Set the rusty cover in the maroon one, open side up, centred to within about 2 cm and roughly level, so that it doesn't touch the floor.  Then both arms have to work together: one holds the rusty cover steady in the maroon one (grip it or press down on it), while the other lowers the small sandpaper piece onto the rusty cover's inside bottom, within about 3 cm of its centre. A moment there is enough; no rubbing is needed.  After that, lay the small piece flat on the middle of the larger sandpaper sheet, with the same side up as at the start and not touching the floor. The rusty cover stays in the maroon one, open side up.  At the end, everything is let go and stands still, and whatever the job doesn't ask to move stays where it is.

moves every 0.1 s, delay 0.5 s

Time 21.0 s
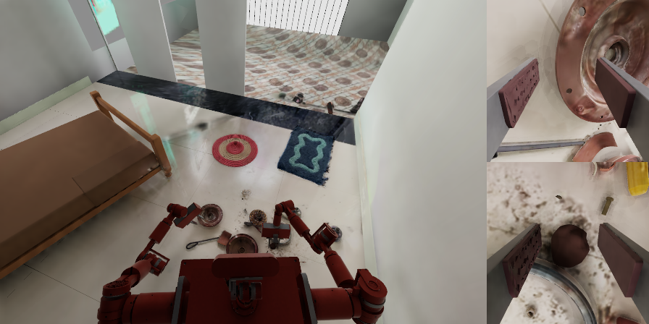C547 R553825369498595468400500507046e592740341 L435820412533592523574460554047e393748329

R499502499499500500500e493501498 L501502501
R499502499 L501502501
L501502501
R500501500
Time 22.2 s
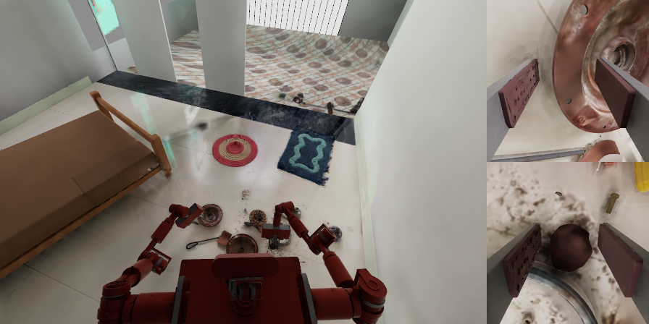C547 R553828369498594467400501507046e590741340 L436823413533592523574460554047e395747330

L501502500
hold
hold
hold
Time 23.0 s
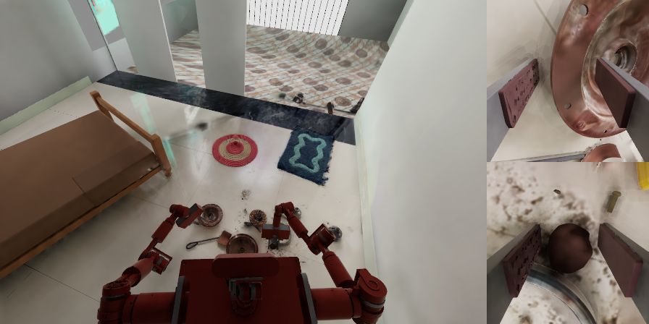C547 R553829369498594467400501507046e589741340 L436824413533592523574460554047e396747330

R500500500500500500477 L500500500500500500474
R500500500500500500477 L500500499500500500474
R500500500500500500477 L500500500500500500474
hold
hold
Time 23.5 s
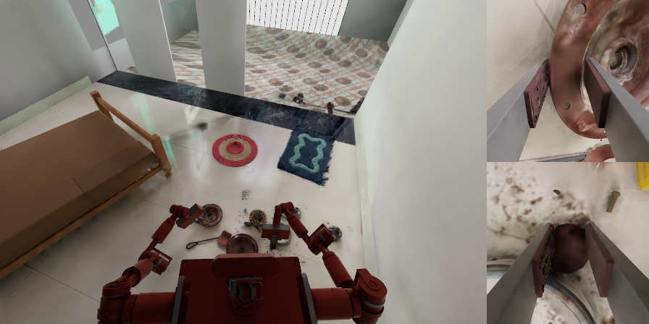C547 R553829369498594467400500507025e589741340 L437825413533591524574459554027e396747330

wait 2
R499496500 L500497499
R498491501 L501493499
R493482502500507500490 L504486498
R489475504500515500490 L506481496
R483467506500517501490 L509475494
R478461507500517501490 L511471492
R473459509500517500490 L514469490
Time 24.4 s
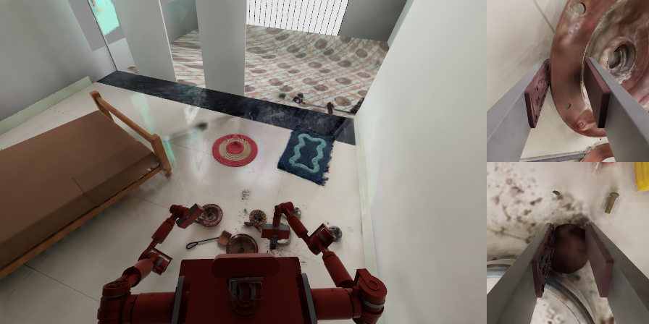C547 R552827369498594467400501507025e590741340 L437824412533592523574460554027e396747329

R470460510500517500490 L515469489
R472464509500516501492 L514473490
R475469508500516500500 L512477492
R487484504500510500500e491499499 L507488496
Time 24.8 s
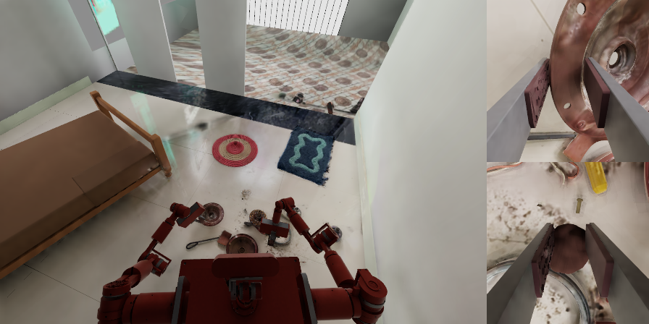C547 R545814371491594468405501531025e591739342 L440814410533592523574460554027e395748328

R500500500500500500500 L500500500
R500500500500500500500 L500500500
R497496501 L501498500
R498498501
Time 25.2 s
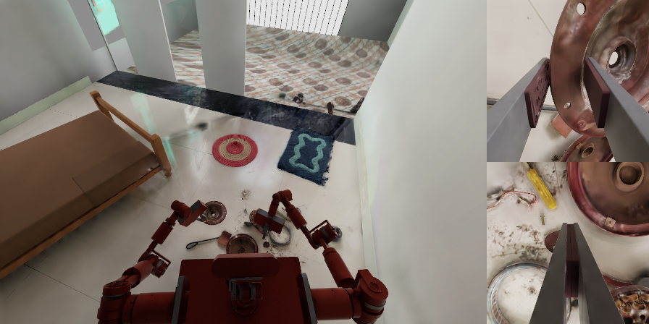C547 R534799375483594471416501554000e588735344 L445803406532592523574460554027e396749328

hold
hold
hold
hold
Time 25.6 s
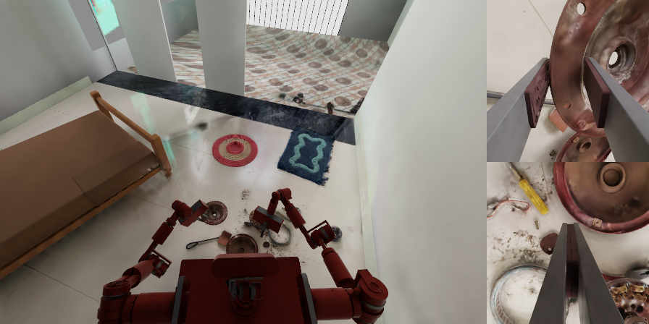C547 R533798375482594472417501555000e586735344 L446802406533592523574460554027e396749328

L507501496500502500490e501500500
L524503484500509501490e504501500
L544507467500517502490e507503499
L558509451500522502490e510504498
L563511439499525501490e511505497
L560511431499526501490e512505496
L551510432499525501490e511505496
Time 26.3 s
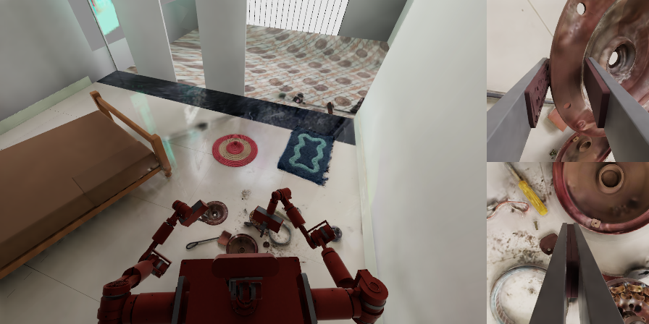C547 R533798375482594472417501555000e586735344 L450802403533592521577461550027e397749328

L538507443499520500490e509504497
L522504464499511500490e505503498
L508502485499504500490e502501499
L501500497
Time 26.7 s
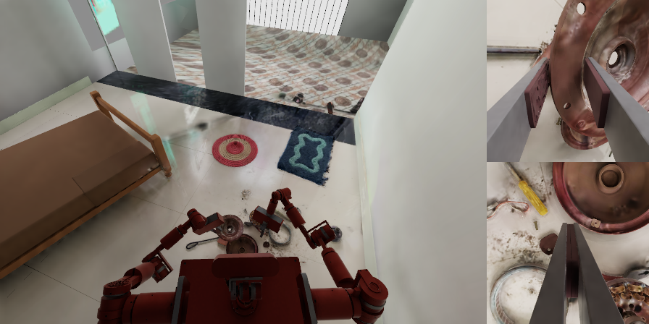C547 R533798375482594472417501555000e586735344 L476806379536593508591463520027e401750327

hold
hold
hold
L501509501e501502498
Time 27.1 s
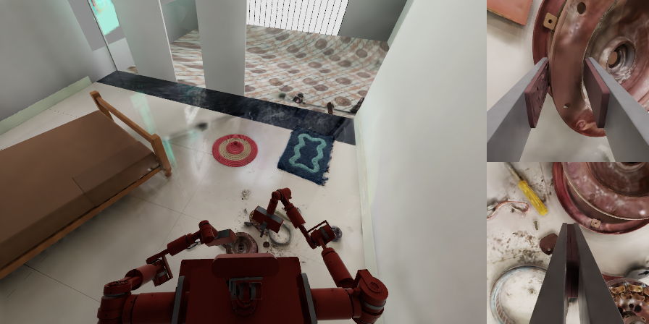C547 R533798375482594472417501555000e586735344 L486809363537593500593463502027e404752326

L503525502e503505494
L503528501e503506493
L502515500e501503496
L501503500
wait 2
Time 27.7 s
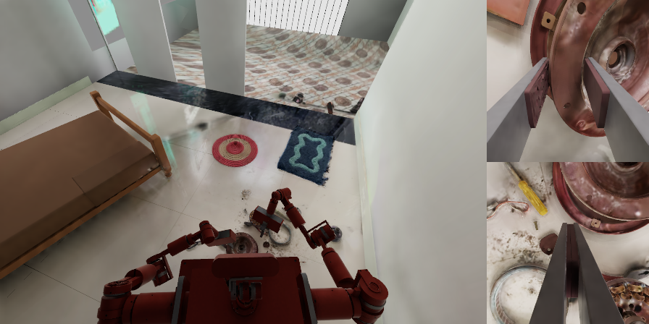C547 R533798375482594472417501555000e586735344 L487813364537593500593463502027e404752326

hold
hold
L500501500
L500502500
